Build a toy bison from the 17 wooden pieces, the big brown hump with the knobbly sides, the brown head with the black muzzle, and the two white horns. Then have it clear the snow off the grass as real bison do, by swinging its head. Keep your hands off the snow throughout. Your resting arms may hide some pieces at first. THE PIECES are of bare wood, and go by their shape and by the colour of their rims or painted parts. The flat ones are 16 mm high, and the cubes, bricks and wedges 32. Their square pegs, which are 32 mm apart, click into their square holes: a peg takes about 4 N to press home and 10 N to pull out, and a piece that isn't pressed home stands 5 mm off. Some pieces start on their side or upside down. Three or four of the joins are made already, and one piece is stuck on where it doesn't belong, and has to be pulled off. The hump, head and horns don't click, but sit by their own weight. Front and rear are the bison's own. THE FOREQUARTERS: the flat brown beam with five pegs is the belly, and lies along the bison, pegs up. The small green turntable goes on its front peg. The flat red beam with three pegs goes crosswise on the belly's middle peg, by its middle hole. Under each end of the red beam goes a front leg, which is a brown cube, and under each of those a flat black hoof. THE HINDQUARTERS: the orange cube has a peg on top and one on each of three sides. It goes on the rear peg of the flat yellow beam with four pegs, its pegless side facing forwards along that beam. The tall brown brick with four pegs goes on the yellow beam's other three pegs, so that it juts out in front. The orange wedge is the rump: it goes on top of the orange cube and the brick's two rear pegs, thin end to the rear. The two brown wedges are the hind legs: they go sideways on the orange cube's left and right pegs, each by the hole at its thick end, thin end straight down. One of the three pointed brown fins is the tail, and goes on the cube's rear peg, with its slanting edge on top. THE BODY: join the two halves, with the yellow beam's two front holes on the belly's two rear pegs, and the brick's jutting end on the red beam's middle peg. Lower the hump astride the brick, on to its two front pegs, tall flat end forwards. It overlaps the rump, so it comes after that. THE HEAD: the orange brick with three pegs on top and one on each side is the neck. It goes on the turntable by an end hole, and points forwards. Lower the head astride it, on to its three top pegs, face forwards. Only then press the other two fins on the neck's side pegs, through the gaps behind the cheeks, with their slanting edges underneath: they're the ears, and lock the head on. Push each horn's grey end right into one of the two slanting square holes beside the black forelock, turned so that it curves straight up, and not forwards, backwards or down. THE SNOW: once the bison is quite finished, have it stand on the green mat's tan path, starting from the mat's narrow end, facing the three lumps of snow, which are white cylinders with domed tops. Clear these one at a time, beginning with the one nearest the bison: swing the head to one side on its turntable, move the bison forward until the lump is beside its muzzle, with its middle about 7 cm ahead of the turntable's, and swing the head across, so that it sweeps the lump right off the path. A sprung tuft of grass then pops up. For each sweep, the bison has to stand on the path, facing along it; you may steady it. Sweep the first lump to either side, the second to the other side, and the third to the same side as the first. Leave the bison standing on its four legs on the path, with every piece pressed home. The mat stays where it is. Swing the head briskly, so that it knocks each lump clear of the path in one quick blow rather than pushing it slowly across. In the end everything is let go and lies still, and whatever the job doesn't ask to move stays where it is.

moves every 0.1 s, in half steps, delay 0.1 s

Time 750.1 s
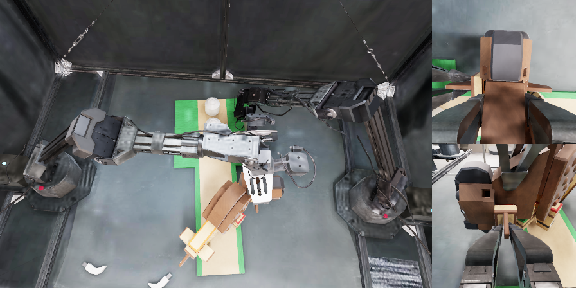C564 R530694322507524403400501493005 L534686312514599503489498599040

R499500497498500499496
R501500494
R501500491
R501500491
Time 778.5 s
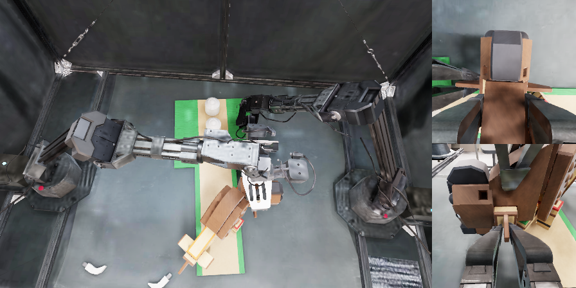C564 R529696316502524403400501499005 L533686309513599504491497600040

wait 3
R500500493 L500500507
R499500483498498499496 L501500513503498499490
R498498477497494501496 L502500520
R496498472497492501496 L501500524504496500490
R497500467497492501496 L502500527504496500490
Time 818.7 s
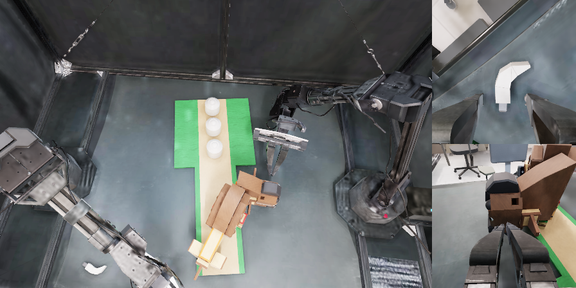C564 R542689320476526406403503525000 L473718251504600502574499433047

L497508501500502500460
L498506499500502500468
L497508501499500502486
L496506500499502502486
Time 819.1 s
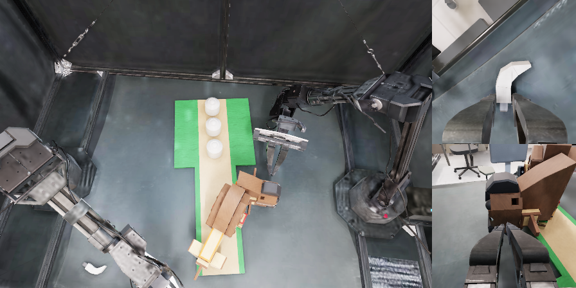C564 R542689320476526406403503525000 L473718251504600502574498433015

L497506501500500500486
L497506501
L497506501
L497506501
L497504501
L497504501
L497506501
L497506501
L497506501
L497506501
L497506501
L497506501
L497506501
L497506501
L497504501
L497506501
R534470502508504503514 L497476501
R570440508514510504510 L497442501
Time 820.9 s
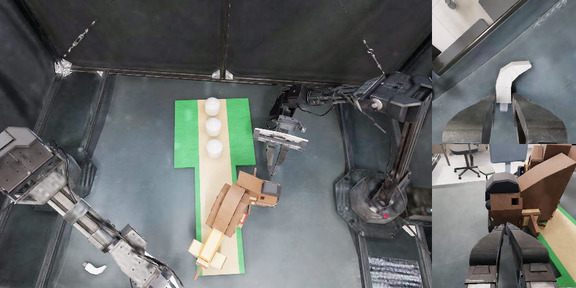C564 R542689320476527407403502525002 L473718251504600502574499433015

R575426516517512503517 L499432502492492502490
R564432521513510501509 L509428496482482498490
R552438518511508502506 L513434499479476499490
R536458513506504501500 L510450499484482499490
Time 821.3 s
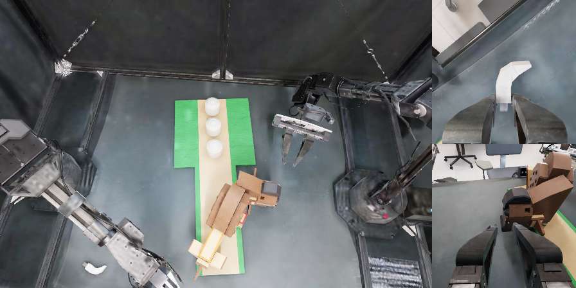C564 R553676324470535411405495531019 L472711253501600499578499437015

R528458520507506500511 L508454503484482499490
R521448530507508500511 L506450506481480500490
R520436543511508502506 L507446511478476501490
R514454535508506503500 L508456510484482499490
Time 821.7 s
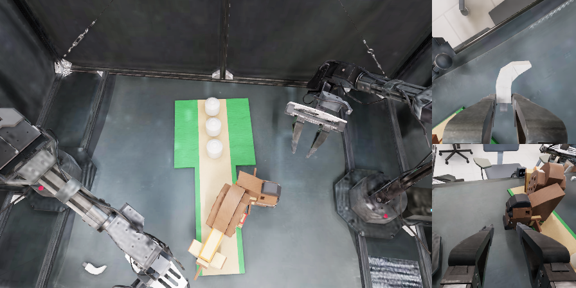C564 R557668326467539414406493533030 L473706253500600492584495445015

R504456538511506502506 L509456513484482499490
R496452547512508503506 L508454514483480501490
R490442557514510504500 L512448519478476501490
R492458542510508504500 L511458516484480499490
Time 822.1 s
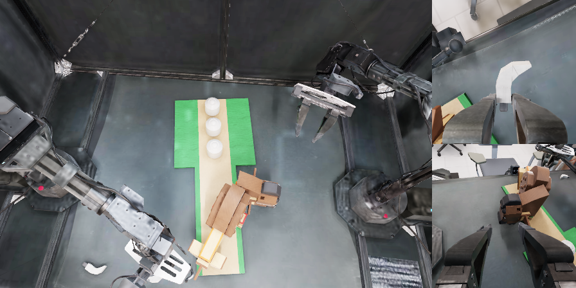C564 R558658335463545419408489536035 L475699257500598481590492457015

R479460548511508505500 L513450525481476500490
R465454560514510504500 L517440537476470501490
R451462564514510504500 L524432553470464503490
R444476559514510504500 L527432559470462503490
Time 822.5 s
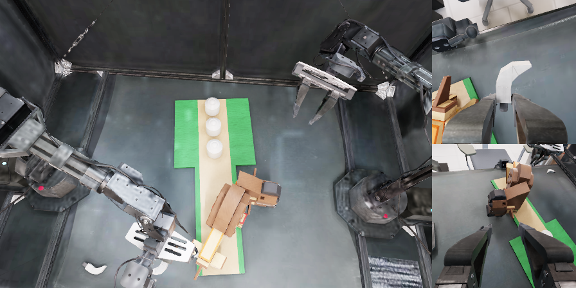C564 R556650342458550424409484539035 L477693261502596472595490470015

R457490539508506503500 L516450538478476501490
R449500532508506503500 L515454536480478502490
R437506536510506504500 L518452539477476502490
R424514535511508505500 L526446556474470500490
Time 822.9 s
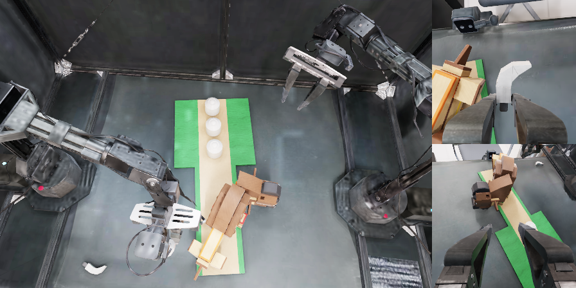C564 R547647351453555431412479542035 L482685271506591459599490492015

R418520529510508504500 L530446566474468500490
R430534510505506503500 L529448563474470500490
R440544493503502502500 L528448560474472500490
R463534491 L530450561474472500490
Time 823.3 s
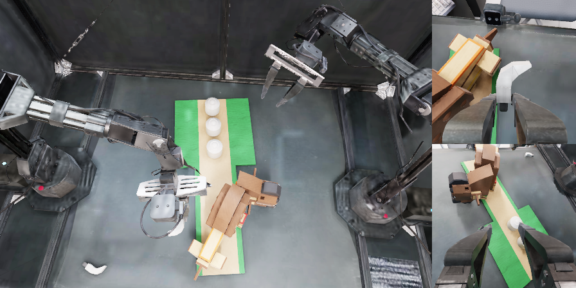C564 R535651354450558436414474544035 L487677284514585448599492513015

R481522493 L532450562474472500490
R494516499 L535448564474470500490
R496514500 L538448564475470499490
R496512500 L541450566475470499490
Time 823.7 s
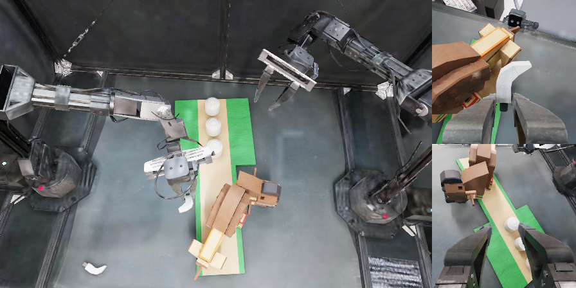C564 R532653353449559437414473544035 L492672296522577440595498532015

R496512500 L541454566474470500490
R496512500 L543460567473470502490
R496510500 L545464568473468502490
R496512500 L546466566473468502490
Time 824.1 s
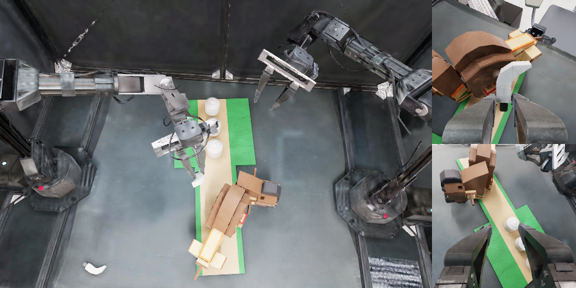C564 R532653353449559437414473544035 L498666307531570435588504547015

R496512500 L548466567474466500490
R496510500 L549468568472466499490
R497510498 L551470570471466501490
R497510498 L552472568471464501490
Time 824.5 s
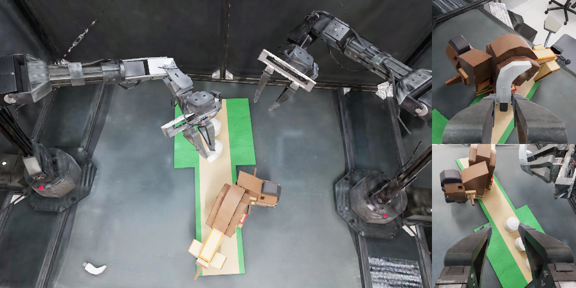C564 R532653353449559437414473544035 L505663320543561433577515562015

R496512500 L553474566471462501490
R496512500 L553480559471462501490
R497510498 L552482556471464498490
R496510500 L552486549471464498490
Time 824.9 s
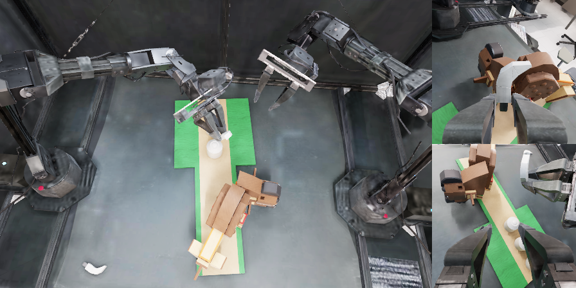C564 R532653353449559437414473544035 L514661334558550436557531576015

R496510500 L550488545472462499490
R497512498 L549494535471462501490
R497510498 L546504529471462501490
R497510498 L542512517470464503490
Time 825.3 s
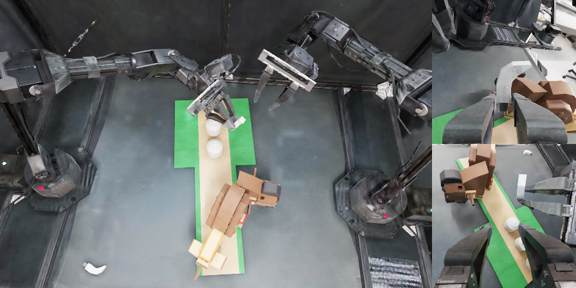C564 R532653353449559437414473544035 L521661341570542442541543581015

R497510498 L536514506473468502490
R496510500 L528510494480478502490
R497510498 L518510486487488499490
R497508498 L513512482491494499490
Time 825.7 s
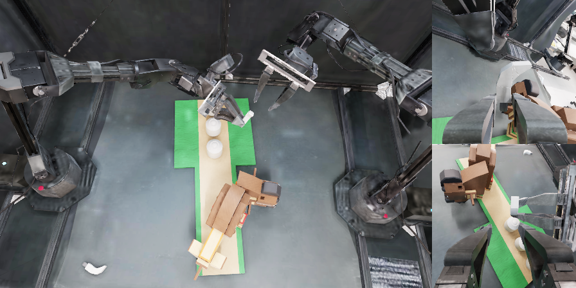C564 R532653353449559437414474544035 L527664346581535453521556580015

R497508498 L510512485494496499490
R497508498 L508510486
R497506498 L510510485497498498490
R497506498 L510510485
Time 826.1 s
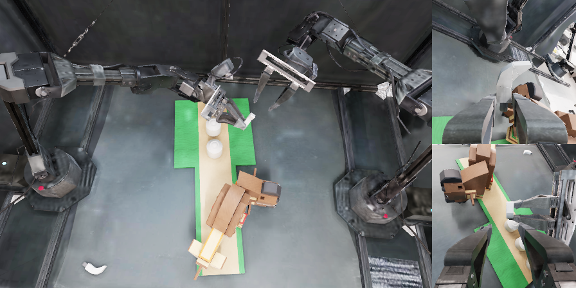C564 R532653353449559437414474544035 L528667346583534456517560578015

R497506498 L508508484497500498490
R497506498 L507502485
R497506498 L505496484
R497506498 L504494486
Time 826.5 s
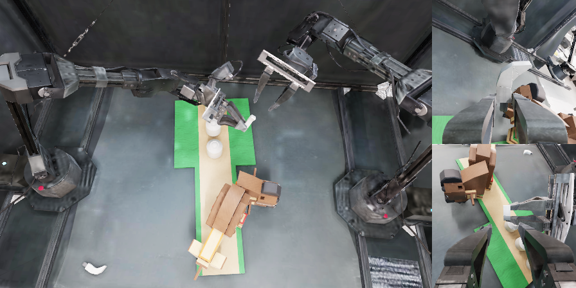C564 R532653353449559437414474544035 L528669346584533457516561577015

R497506498 L504494486
R497506498 L504496486
R497506501 L502494485
R498504499 L502494485
R498504499 L504492486
R498504499 L504492486
R498504499 L504492486
R498504499 L504492486
L504492486
L504492486
L503492488
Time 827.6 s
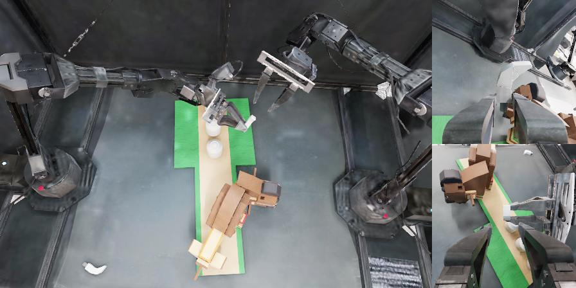C564 R532654353450558436414474544035 L528670346584533457516561577015

L503494492
L502496497
L501496498
L501496498
L501494498
L501496498
L501496498
L501494498
L501496498
hold
L501496498
L500496500
L501496498
hold
L501496498
L502496501
R493510493500500500496 L500496500
R485518483 L502496501
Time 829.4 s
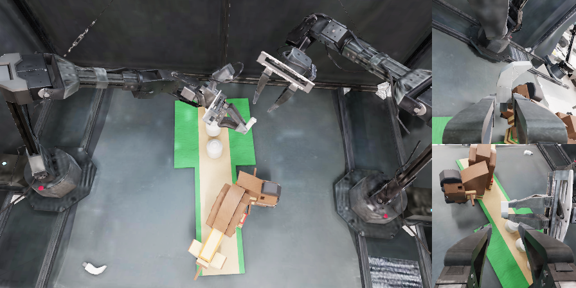C564 R532654353450558436414474544035 L529669344583533456517561577015

R482524477 L502496501
R482522477 L502496501
R486518482499500502500 L502496501
R492510490 L502496501
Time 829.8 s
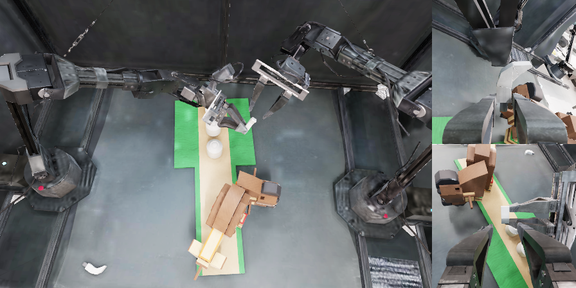C564 R529658350450558436414474544032 L529669344583533455517561577015

R494508491 L502496501
R494508491 L502496501
R492510490
R492510490
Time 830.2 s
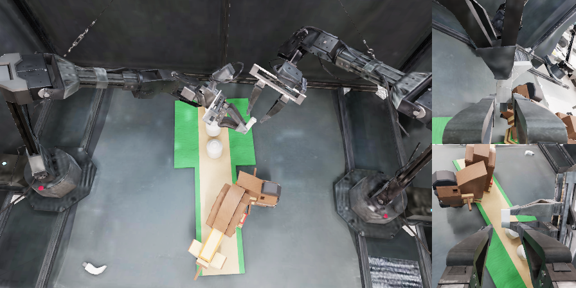C564 R527660348450558436414474544032 L529669344583532455517561577015

R492510490
R495508492
R498504496
hold
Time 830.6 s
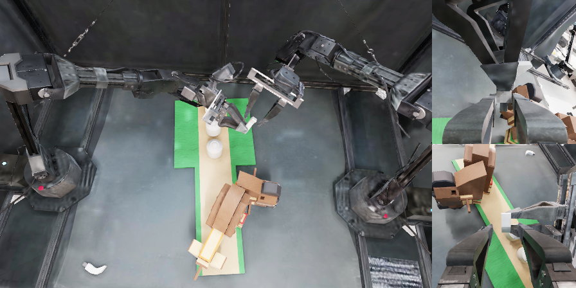C564 R526661346450558436414474544032 L529669345584532456518561577015

hold
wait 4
R500498500501500503468
R499498502501500503468
R501498503502502501483
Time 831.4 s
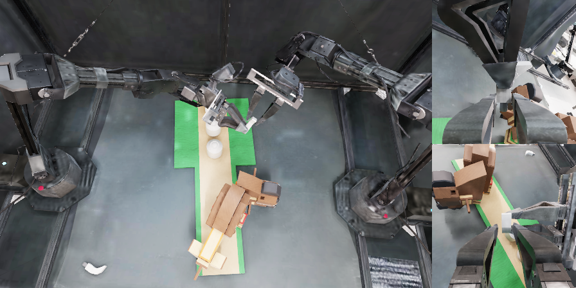C564 R526662346449557436414474544018 L529669345584532456518561577015

R502498501500502500490
R502498501500500500490
R502498501500500500490
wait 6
L500502500500500500520
L500500500500500500520
L500500500500500500515
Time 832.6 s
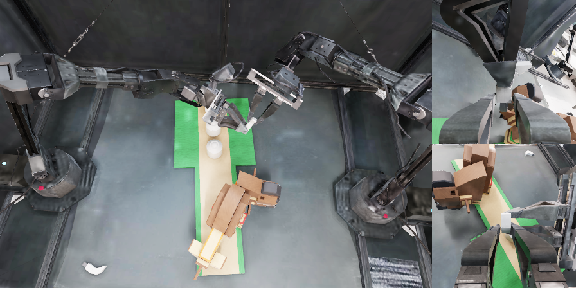C564 R526662346449557436414473544012 L529669344583532455518561577018

hold
hold
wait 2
L483494508
L466488517
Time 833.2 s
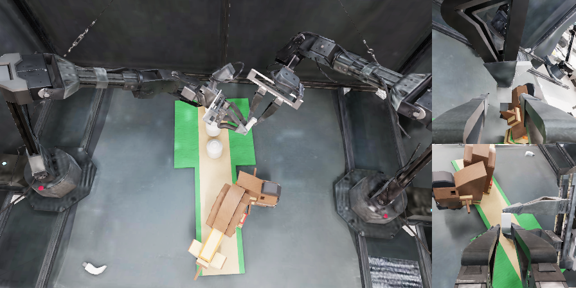C564 R526662346449557435414473544012 L529669344584532455518561577033

L451486526
L443480535
R513500482490492494490 L439482533504500505500
R524500461481482488490 L438484527509504508500
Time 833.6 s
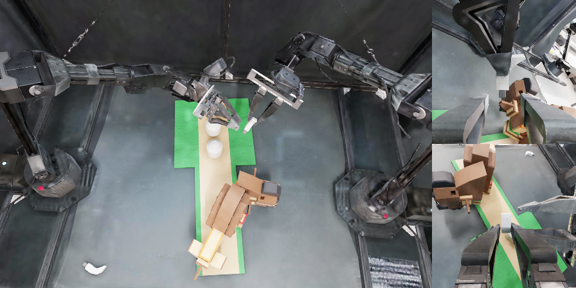C564 R526662346450557435414474544012 L522666347583533454519561577033

R535502448473476486490 L433494505518510516500
R537506441470474484490 L430504484524514522500
R538512436468472480490 L428510464526514523505
R537518433466472479490 L429514456522514521505
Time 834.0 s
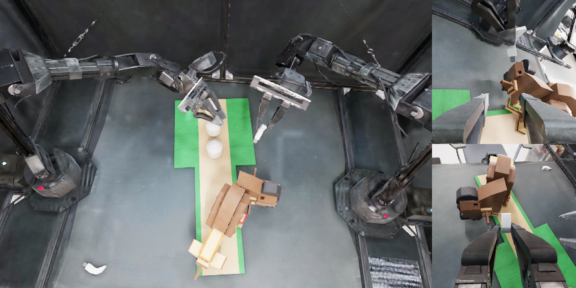C564 R533660338463550422407485535012 L512665347576545454518554582034

R528530440468474480490 L431518448520512517500
R519542446468476483490 L431520445518512516500
R511556453480484487490 L432520443517510515500
R503564457488492493490 L433522444514510516500
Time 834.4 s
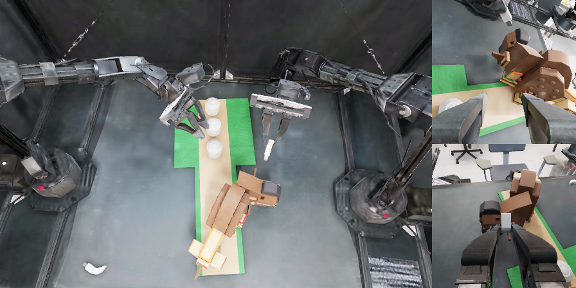C564 R537663330478540411403499523012 L502667340568557454520546586038

R501546472495496497490 L435524445514508516500
R501528484 L435526445514508516500
R503516492 L436528444513508513505
R503514492 L436528444513508513505
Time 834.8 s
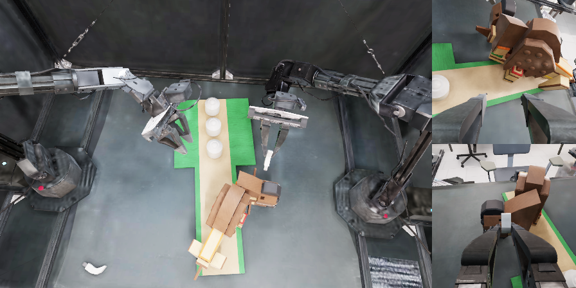C564 R537670325481538409402501520012 L489669329560567456522539589039

R503514492 L437528446513506513500
R501514494 L437528446512506515500
R501512494 L437530446512508515500
R503514492 L439530447512508515500
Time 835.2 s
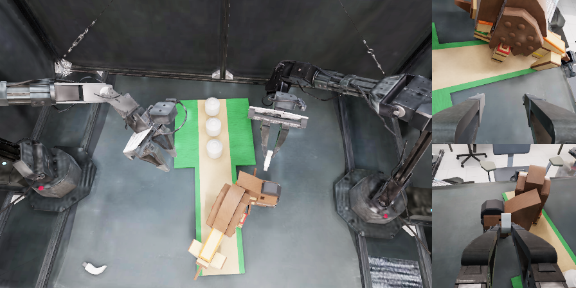C564 R537670325481538409402501521012 L479672319553574459523534591042

R501512494 L437532446513508513500
R501512494 L439532447511506512500
R501512494 L440534446513508513500
R501512494 L440534449513508513500
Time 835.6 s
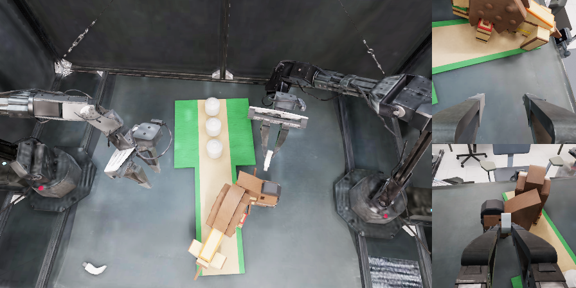C564 R537670325481538409402501521012 L470674310548579461525530592042

R501512494 L440534449513508513500
R501510494 L440534449513508513500
R500506496 L442534450513508513500
R501504498 L442536450515508514500
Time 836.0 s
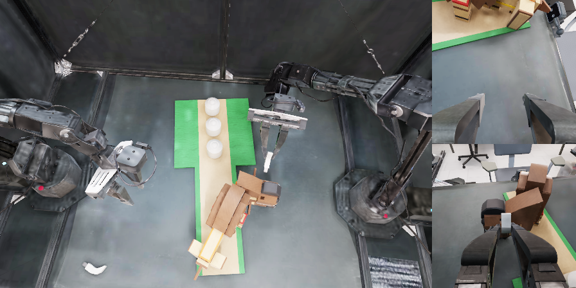C564 R537671324482537409402502520012 L458678299540585465528525593042

L444536451516508512500
L444536451516510512500
L444534451517510511500
L443536452518510513500
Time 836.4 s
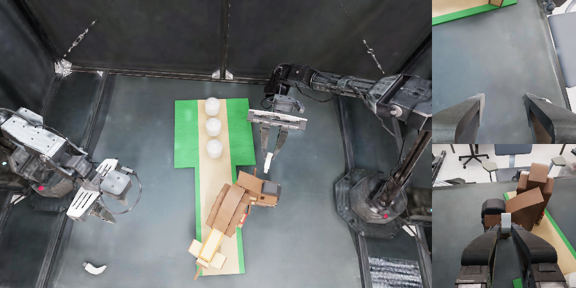C564 R537672324483537409402502520012 L449681289533589470530521593042

L443538452518512513500
L446538454519510514500
L448536451520510513500
L449534449520512513500
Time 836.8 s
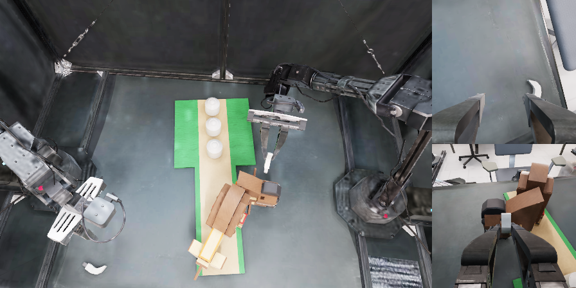C564 R537672324483537409402502519012 L439685281525593475533516593042

L452534449520512513500
L454534450520512513500
L455534448524514515500
L457536452523514517500
